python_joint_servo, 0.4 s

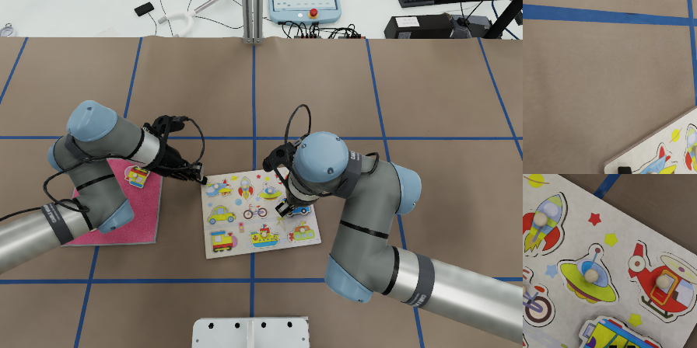R joints 26 -56 92 -85 107 34, 390 -118 29, 0 -1 -100, 60 -80 0, 12. L joints -37 -123 -68 -153 -130 -72, 461 132 19, -9 -52 -85, -14 -84 53, 0. Camera 228 -19 692, 35 -1 -94, -1 -100 1
right.servo_j([0.452, -0.974, 1.610, -1.487, 1.869, 0.597])
right.gripper.move(0.012)
left.servo_j([-0.646, -2.146, -1.182, -2.669, -2.271, -1.259])
left.gripper.move(0.000)

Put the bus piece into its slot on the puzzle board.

right.servo_j([0.451, -0.984, 1.612, -1.478, 1.869, 0.598])
right.gripper.move(0.000)
